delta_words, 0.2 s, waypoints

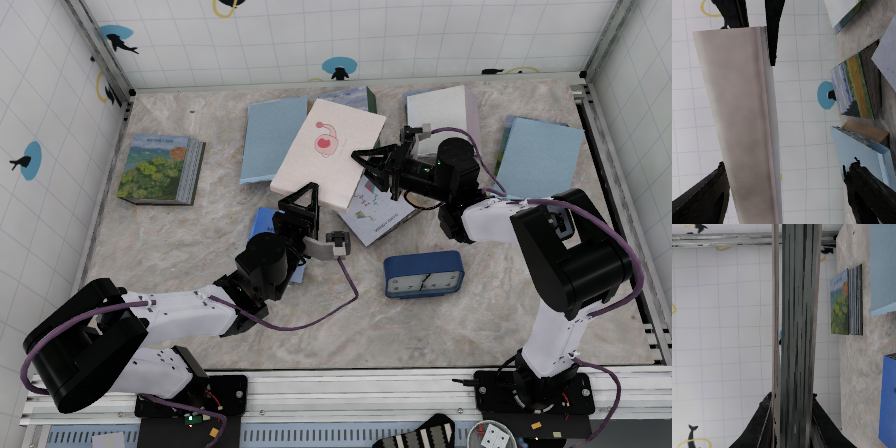R 2 744 550, -91 3 41, 2 100 -3, 15. L -83 758 473, 36 8 93, -5 100 -7, 62. Camera 943, -5 87 49, 100 5 0

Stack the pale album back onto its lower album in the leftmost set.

R right 0 close 15 L right 4 up 17 away 6 tipaway 2 ccw 1 tipright 2 close 1
